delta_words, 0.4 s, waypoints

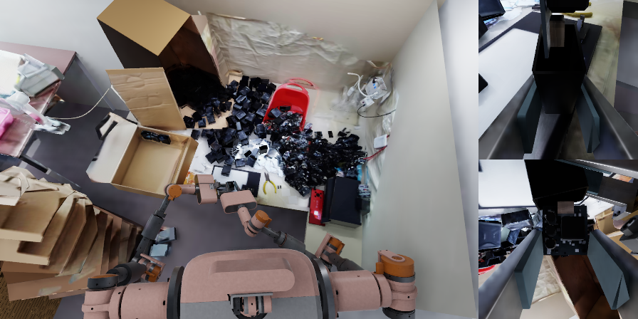R -54 1185 416, -30 49 82, -95 -23 -21, 34. L -78 1255 423, 85 50 19, 22 -1 -98, 23. Camera 1283, -1 91 42, 100 1 0

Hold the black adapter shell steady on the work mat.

R right 3 down 9 away 4 tipaway 1 tipright 1 close 12 L right 0 close 11
